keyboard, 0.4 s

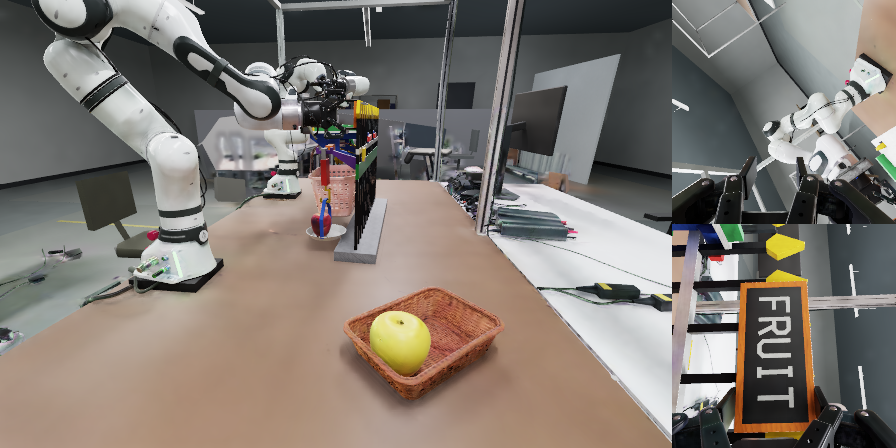R 63 -13 1010, 99 1 15, 1 -100 0, 74. L -90 -126 1482, -67 9 -73, 46 83 -31, 43. Camera 454, 0 32 95, 100 0 0

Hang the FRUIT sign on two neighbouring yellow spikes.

R> a1 x40
